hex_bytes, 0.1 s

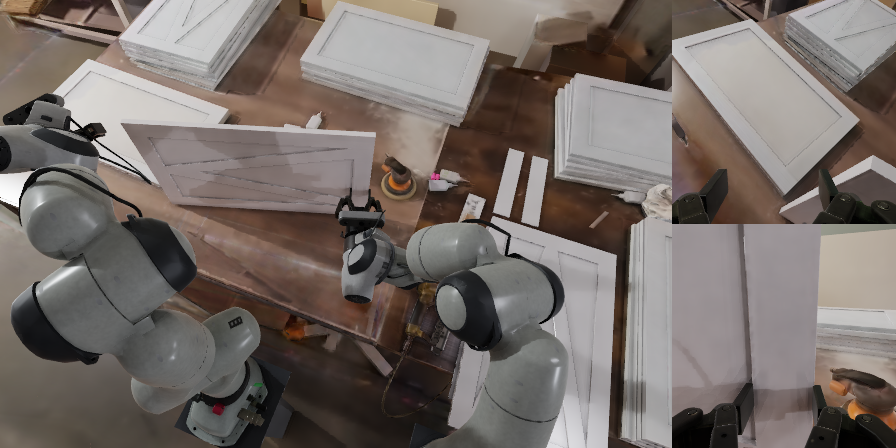R 73 1056 670, 7 13 99, 100 0 -7, 52. L -628 820 680, -10 72 69, 89 -24 38, 77. Camera 1203, 0 88 47, 100 0 0

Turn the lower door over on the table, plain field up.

80C7F88117F580D7FEDF983B8187C284376076A211
